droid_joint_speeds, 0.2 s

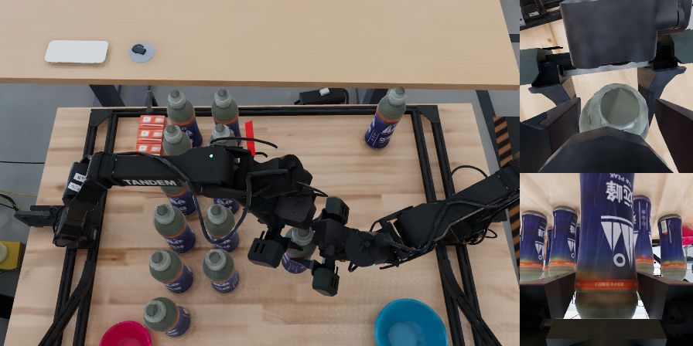R joints 22 80 51 -9 30 21, -69 -67 190, 19 82 -53, -97 23 0, 64. L joints -3 117 123 -56 12 15, -69 -67 263, -25 -60 -76, -92 38 0, 53. Camera -293 4 1018, 42 1 -91, -1 -100 -1

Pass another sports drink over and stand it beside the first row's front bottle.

[0.00, 0.00, 0.00, 0.01, 0.00, 0.00, 0.72, 0.01, 0.07, 0.13, -0.12, 0.02, 0.03, 0.86]
